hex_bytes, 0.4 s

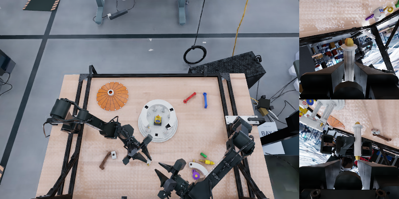R 22 859 47, -73 30 62, -46 46 -76, 32. L -29 916 85, 70 29 -66, 71 -37 59, 18. Camera 1040, -2 91 41, 100 2 0

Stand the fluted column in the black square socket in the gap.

80A8088048028027F89E27F584E82C7BF75383DFFF
